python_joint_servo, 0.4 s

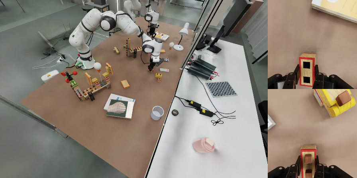R joints 26 48 -4 -83 6 130 32, 667 -252 28, 0 0 -100, -22 -98 0, 32. L joints -81 20 53 -145 -36 153 -98, 415 363 39, 1 -1 -100, 98 22 1, 33. Camera 865 -1173 860, -23 55 -80, 89 46 6
right.servo_j([0.446, 0.840, -0.078, -1.447, 0.102, 2.274, 0.566])
right.gripper.move(0.032)
left.servo_j([-1.410, 0.342, 0.922, -2.539, -0.630, 2.671, -1.705])
left.gripper.move(0.033)

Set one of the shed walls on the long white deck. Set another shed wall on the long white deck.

right.servo_j([0.444, 0.832, -0.075, -1.459, 0.109, 2.277, 0.570])
right.gripper.move(0.000)
left.servo_j([-1.374, 0.385, 0.891, -2.508, -0.662, 2.650, -1.680])
left.gripper.move(0.000)
